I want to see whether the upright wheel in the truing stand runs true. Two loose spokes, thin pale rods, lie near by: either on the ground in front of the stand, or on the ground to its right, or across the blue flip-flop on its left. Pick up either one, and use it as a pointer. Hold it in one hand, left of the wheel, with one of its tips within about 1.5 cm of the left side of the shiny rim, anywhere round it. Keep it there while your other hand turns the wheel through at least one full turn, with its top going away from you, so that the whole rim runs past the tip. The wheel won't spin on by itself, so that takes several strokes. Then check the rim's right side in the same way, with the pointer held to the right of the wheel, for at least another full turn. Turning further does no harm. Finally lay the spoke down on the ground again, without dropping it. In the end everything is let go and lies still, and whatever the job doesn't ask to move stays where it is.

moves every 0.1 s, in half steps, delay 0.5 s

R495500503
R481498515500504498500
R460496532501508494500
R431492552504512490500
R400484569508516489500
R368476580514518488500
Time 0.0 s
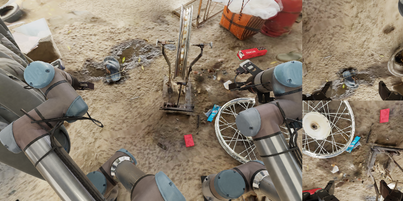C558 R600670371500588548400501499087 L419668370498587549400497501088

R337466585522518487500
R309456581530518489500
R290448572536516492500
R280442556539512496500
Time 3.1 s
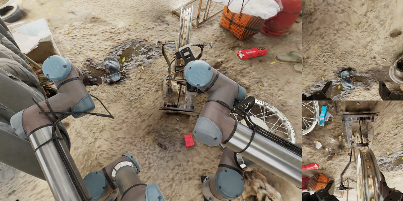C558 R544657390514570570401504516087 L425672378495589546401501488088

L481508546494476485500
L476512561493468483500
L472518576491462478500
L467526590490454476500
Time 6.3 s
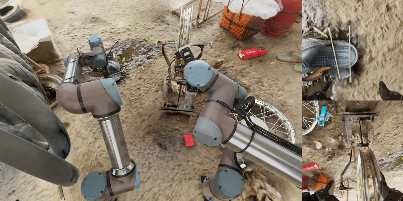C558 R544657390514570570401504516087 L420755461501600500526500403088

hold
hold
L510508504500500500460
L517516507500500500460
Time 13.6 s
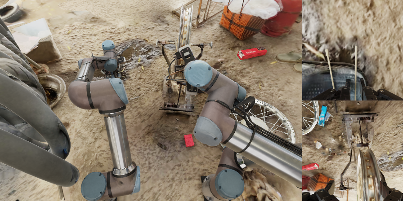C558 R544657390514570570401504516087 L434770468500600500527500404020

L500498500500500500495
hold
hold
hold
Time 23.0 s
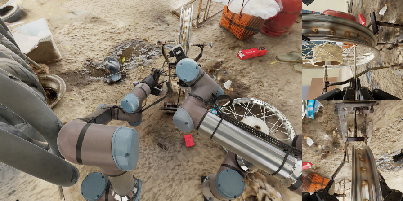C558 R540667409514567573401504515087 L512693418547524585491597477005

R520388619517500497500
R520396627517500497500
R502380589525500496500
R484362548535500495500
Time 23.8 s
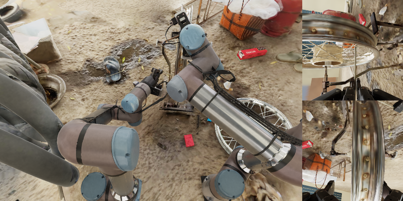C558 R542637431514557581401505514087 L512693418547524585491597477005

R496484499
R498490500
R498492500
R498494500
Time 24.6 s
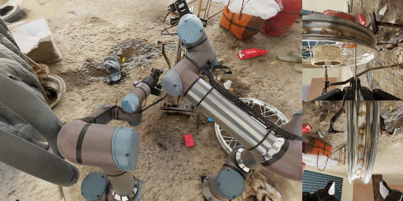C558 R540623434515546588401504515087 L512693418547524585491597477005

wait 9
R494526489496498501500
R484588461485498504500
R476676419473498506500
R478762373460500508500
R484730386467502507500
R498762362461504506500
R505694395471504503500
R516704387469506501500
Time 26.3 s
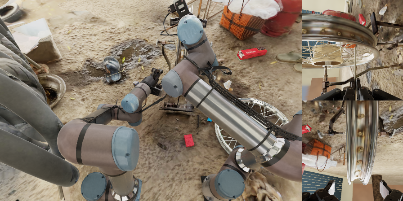C558 R539628432514548586401504514087 L512693418547524585491597477005

R520672402476506500500
R518630426482506501500
R514584450488504500500
R509548471494502501500
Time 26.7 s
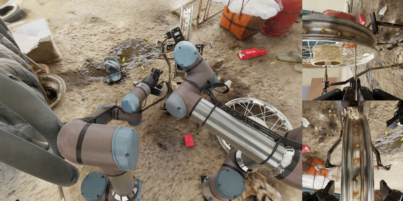C558 R537658417513561578401503515087 L512693418547524585491597477005

R504524485
R501512492
R501508496
R500504498
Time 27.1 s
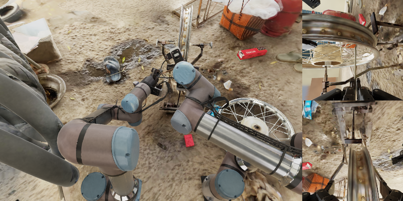C558 R539676406515568572401504517087 L512693418547524585491597477005

hold
hold
hold
hold
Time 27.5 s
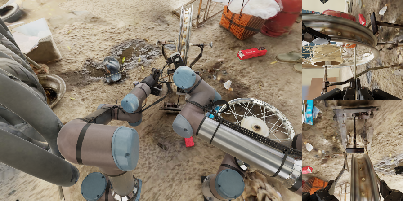C558 R539679405515569571402504517087 L512693418547524585491597477005

hold
R505492507
R508482513
R508476515
R505472517
R504458515
R502444512502500498500
R503414521507500497500
R503388529511500498500
R505368543513500496500
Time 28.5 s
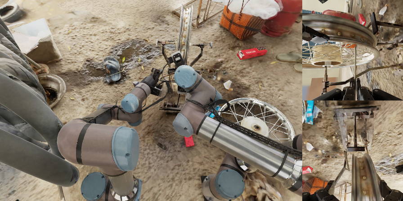C558 R540678406515569571401504517087 L512693418547524585491597477005

R508358554515500496500
R511358571515500496500
R513360581515500496500
R517370598515500496500
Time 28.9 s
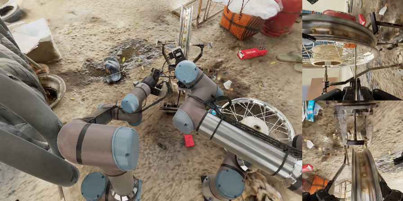C558 R540670408515568571401504516087 L512693418547524585491597477005

R519378608517500497500
R521388621517502497500
R524396627517502497500
R506382590525500494500
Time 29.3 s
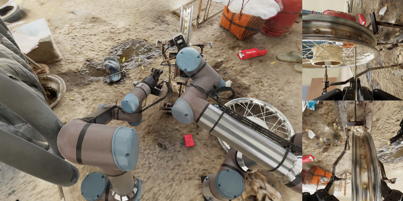C558 R540654414515564575401504516087 L512693418547524585491597477005

R488364551535500494500
R484386522531500495500
R483416505525500496500
R486452500514500498500
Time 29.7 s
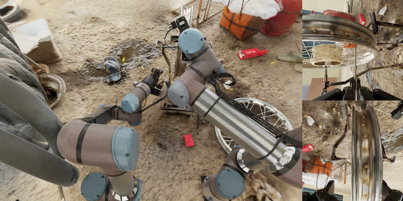C558 R542640427515559579401504516088 L512693418547524585491597477005

R492476501508500499500
R496488501
R498494502
R498496502
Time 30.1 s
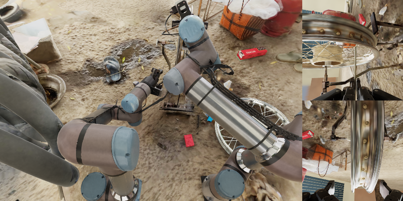C558 R541626434517548586401504517087 L512693418547524585491597477005

hold
hold
hold
R493524491496500499500
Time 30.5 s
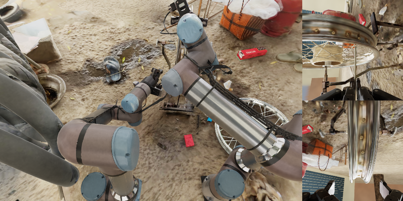C558 R540623434517545588401504517087 L512693418547524585491597477005

R484588463486498502500
R476676421473498506500
R478762373460498508500
R484730386467498507500
R497762364461502506500
R504694397471502503500
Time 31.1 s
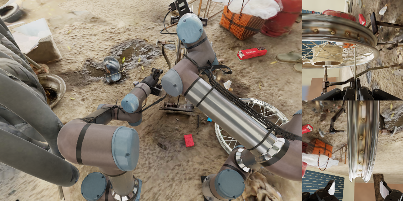C558 R540624433517546587401504517087 L512693418547524585491597477005

R516702387469504503500
R520672402475504502500
R518628426482504501500
R514584450488504500500
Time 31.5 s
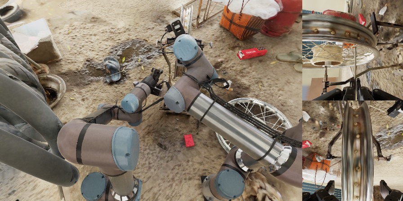C558 R537651421514558580401503515087 L512693418547524585491597477005

R509548471494502501500
R504524485
R503512492
R503506496
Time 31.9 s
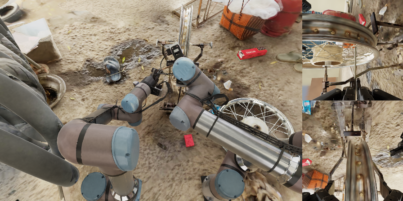C558 R538674408514567573401504516087 L512693418547524585491597477005

hold
hold
hold
R505492507
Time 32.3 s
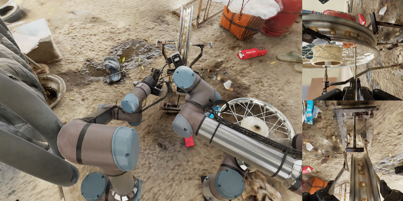C558 R539679405515569571401504517087 L512693418547524585491597477005

R508480513
R510476516
R508472515
R504458515
R504444513502500498500
R503414521507500497500
R503388529511500498500
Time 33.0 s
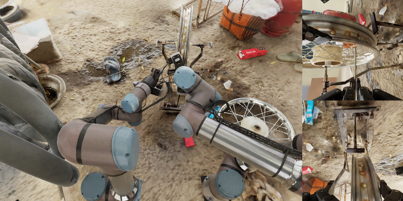C558 R540678405515569571401504517087 L512693418547524585491597477005

R505368543513500496500
R508358554515500496500
R511358571515500496500
R513360581515500496500
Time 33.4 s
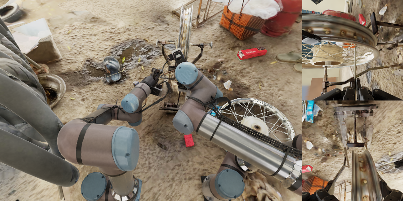C558 R540673407514569571401504516087 L512693418547524585491597477005

R517370596515502496500
R521378609517502497500
R524388619517502497500
R524396627517502497500
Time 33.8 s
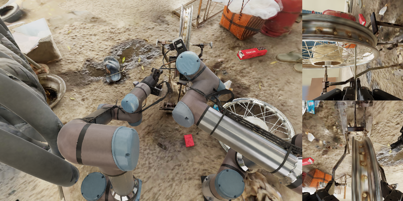C558 R540658412515565574401504516087 L512693418547524585491597477005

R506382590525500494500
R488364551535500494500
R484386524532500493500
R483416505525500496500
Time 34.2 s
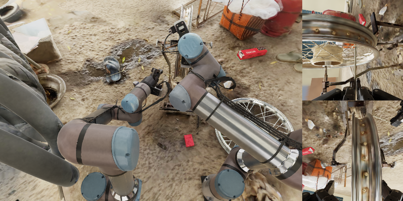C558 R541643423515560578401504516088 L512693418547524585491597477005

R486454500514500498500
R492476499506500499500
R496488499
R496492499
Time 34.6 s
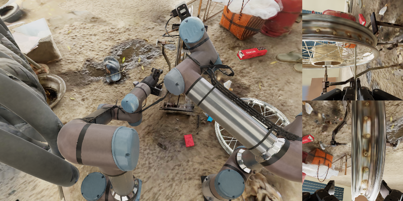C558 R542628434516551585401504517087 L512693418547524585491597477005

R498496502
hold
hold
R493524491498500500500
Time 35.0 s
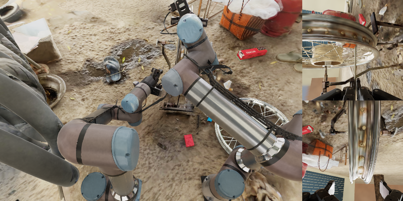C558 R541623434517546587402504517087 L512693418547524585491597477005

R482588463488498502500
R474676421475496506500
R475760375462498508500
R481728388467498507500
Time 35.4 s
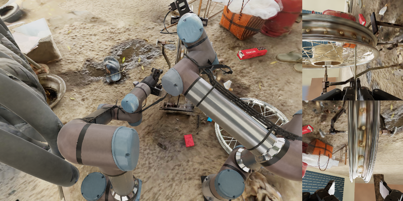C558 R541623434517546587402504517087 L512693418547524585491597477005

R495762364461502506500
R502692397471502503500
R514702387469504503500
R518672402475504502500
R516628426482504501500
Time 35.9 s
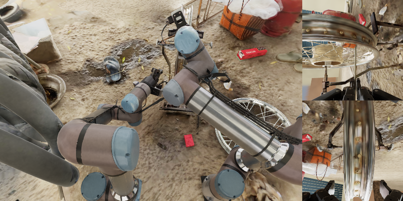C558 R537644424515555582401503515087 L512693418547524585491597477005

R512584451488504500500
R508546473494502501500
R504524486
R501510492
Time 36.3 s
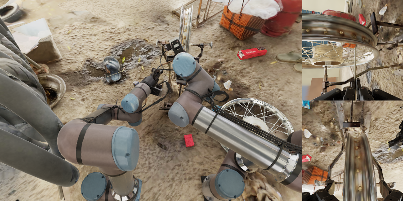C558 R538669411514566574401504516087 L512693418547524585491597477005

R501504496
hold
hold
hold
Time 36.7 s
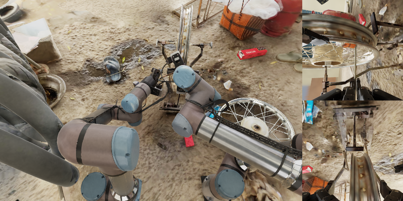C558 R539679405515569571402504517087 L512693418547524585491597477005

R503492507
R508482515
R507476517
R507472517
R504458515
R504444513504500499500
R503414521507500497500
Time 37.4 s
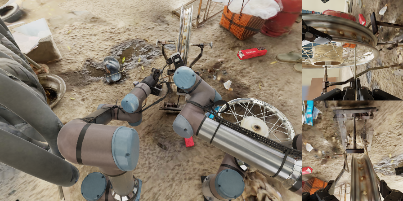C558 R540679405515569570401504517087 L512693418547524585491597477005

R504388527511500496500
R508370542513500496500
R508358554515500496500
R511358569515500496500
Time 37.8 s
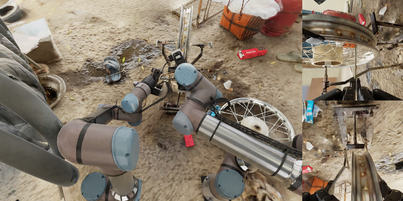C558 R540675407514569571401504516087 L512693418547524585491597477005

R515360581515500496500
R517370596515500496500
R521378609515500496500
R523388621515502496500
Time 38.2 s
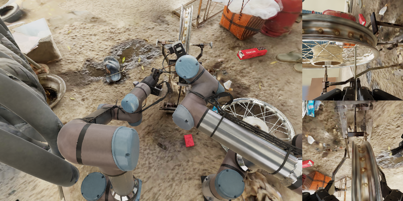C558 R540662410515566573401504516087 L512693418547524585491597477005

R524398627515502496500
R500500500500500500500
R500500500500500500500
R495516479
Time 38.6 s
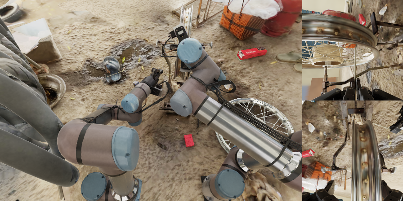C558 R541646420515562577401504516088 L512693418547524585491597477005

R495512483
R495504491
R497502495
R502496502
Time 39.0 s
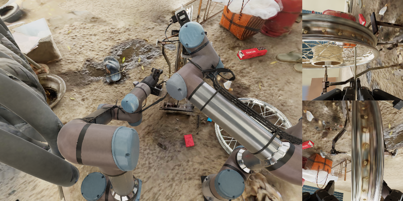C558 R542639428515559579401504516087 L512693418547524585491597477005

R507492509502502498500
R510480526
R512468540505502497500
R511460556507500497500
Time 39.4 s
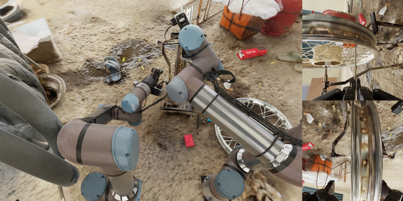C558 R541640426515560579401504516087 L512693418547524585491597477005

R514454567509500497500
R497420544521500497500
R483388520533500495500
R481400505529500495500
R480426497523500496500
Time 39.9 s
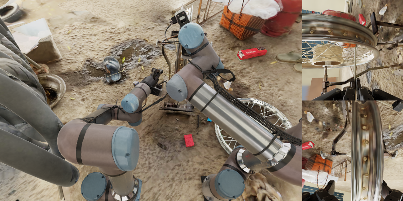C558 R542638429516559580401504516087 L512693418547524585491597477005

R488454496512500498500
R494474497508500499500
R498486498
R498492498
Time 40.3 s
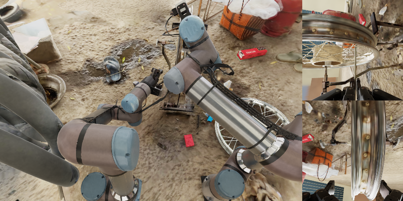C558 R541628434516551584401504517087 L512693418547524585491597477005

R500496498
hold
hold
R496522489496500501500
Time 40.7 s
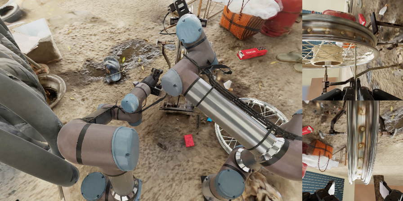C558 R540623433517546587402504517087 L512693418547524585491597477005

R486586463485498504500
R478674422473498506500
R477760377460498508500
R483728392467498507500
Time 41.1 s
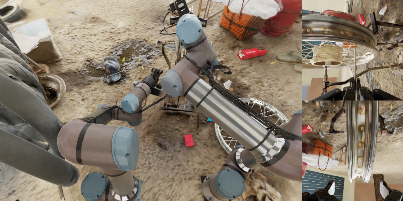C558 R540623433517545587402504517087 L512693418547524585491597477005

R497762368463502506500
R504692401473502504500
R515702391471504503500
R519672404475504502500
R518628428482504501500
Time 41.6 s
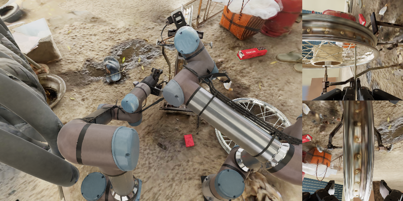C558 R537644424515556582401503515087 L512693418547524585491597477005

R512584451488502500500
R506546473492502499500
R504522486
R501510494
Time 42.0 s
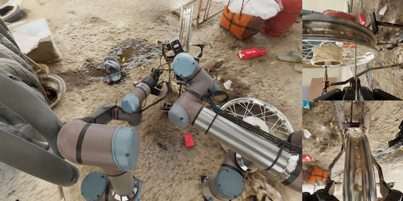C558 R538669411514565574401503516087 L512693418547524585491597477005

R500506498
hold
hold
hold
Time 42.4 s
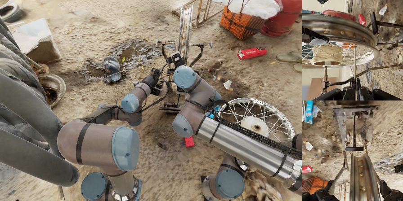C558 R539679405515569571401504517087 L512693418547524585491597477005

R503492507
R508482515
R507476517
R507472517
R506458515502500500500
R502444512504500501500
R503412519508500499500
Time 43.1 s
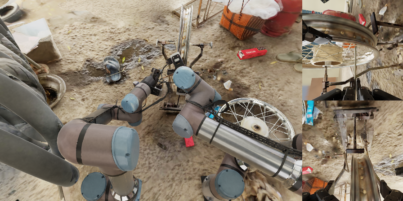C558 R539679405515570570402505517087 L512693418547524585491597477005

R504386527511500498500
R506366541512500498500
R508356554514500498500
R511356569514500498500
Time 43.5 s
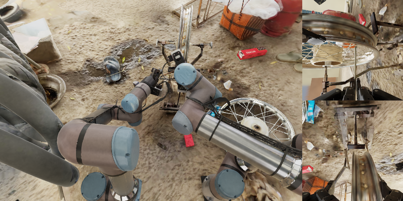C558 R540675407515569570402504517087 L512693418547524585491597477005

R513360581517500497500
R517370596517500497500
R519378608517500497500
R522386619517500497500
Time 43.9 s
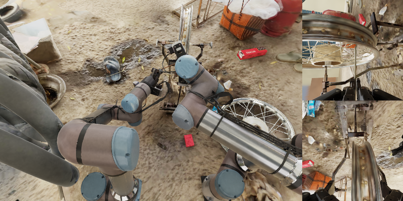C558 R540662410515566573401504517087 L512693418547524585491597477005

R524396627515500496500
R506380590525500496500
R488362551535500494500
R484386522531500495500
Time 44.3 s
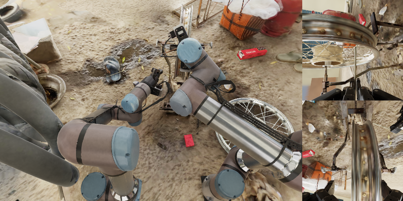C558 R541646420515561577401504516088 L512693418547524585491597477005

R500500500500500500500
hold
R504520499494500501500
R506522499494500501500
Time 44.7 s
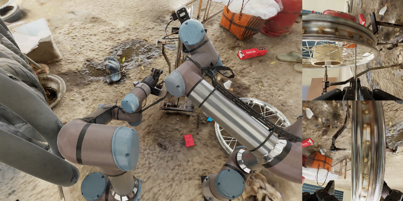C558 R542634433516556581401504516087 L512693418547524585491597477005

R504514499
R498468502508500499500
R489424502521500497500
R489424502523502498500
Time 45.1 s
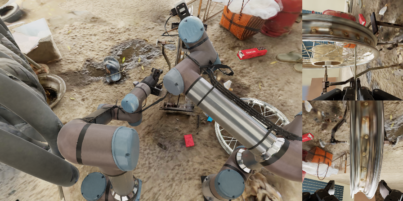C558 R542632433516554582401504516087 L512693418547524585491597477005

R491434503519500497500
R496458501512500498500
R498476500506500499500
R500486500
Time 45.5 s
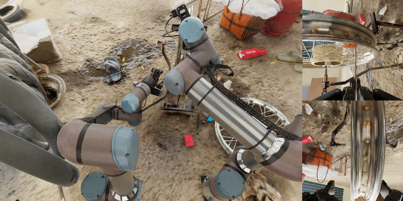C558 R542633433516554582401505516087 L512693418547524585491597477005

R500490500
R500492500
R500494500
R500496500
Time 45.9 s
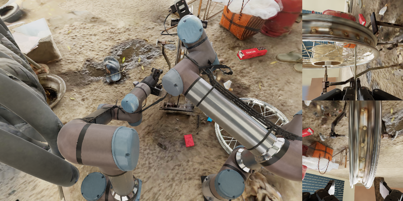C558 R541626434517548586402505517087 L512693418547524585491597477005

R500496500
hold
R496520489498500502500
R484584461487498504500
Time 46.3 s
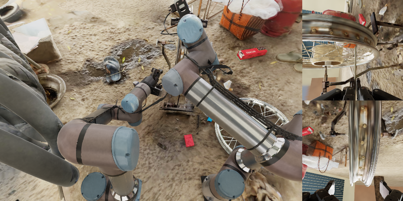C558 R541625434517547586402504517087 L512693418547524585491597477005

R474670419475498506500
R475754375464498508500
R481722388468500507500
R495754366465502506500
R502686399473502504500
R511696390471504502500
R515666403476504500500
